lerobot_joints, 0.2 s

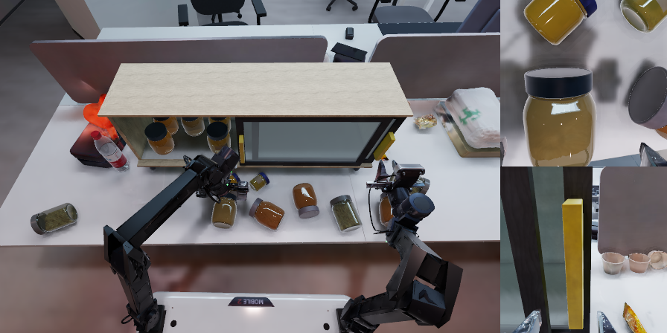R joints -30 92 39 55 -29 1, 437 -447 212, 100 1 1, 1 -100 0, 37. L joints -34 109 103 -69 -4 -27, 354 82 146, 19 -10 -98, -11 -99 8, 88. Camera 6 -15 891, 52 2 -85, 2 -100 -1
{"right_j1.pos": -29.6, "right_j2.pos": 91.8, "right_j3.pos": 39.2, "right_j4.pos": 55.3, "right_j5.pos": -29.2, "right_j6.pos": 0.6, "right_grip.pos": 41, "left_j1.pos": -33.7, "left_j2.pos": 109.3, "left_j3.pos": 102.9, "left_j4.pos": -69.3, "left_j5.pos": -3.7, "left_j6.pos": -27.4, "left_grip.pos": 99}

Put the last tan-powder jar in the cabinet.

{"right_j1.pos": -29.6, "right_j2.pos": 91.8, "right_j3.pos": 39.2, "right_j4.pos": 55.3, "right_j5.pos": -29.2, "right_j6.pos": 0.6, "right_grip.pos": 41, "left_j1.pos": -34.1, "left_j2.pos": 112.2, "left_j3.pos": 104.1, "left_j4.pos": -76.4, "left_j5.pos": -3.2, "left_j6.pos": -28.7, "left_grip.pos": 100}
